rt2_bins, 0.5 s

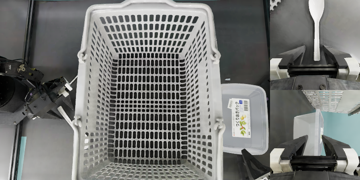R -179 -286 74, 86 48 -15, 17 1 99, 32. L -56 267 17, -42 -39 -82, -65 76 -2, 46. Camera -163 -14 793, 24 6 -97, 3 -100 -5

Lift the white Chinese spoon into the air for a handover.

0 128 128 128 128 128 128 132 128 128 128 128 128 129 255
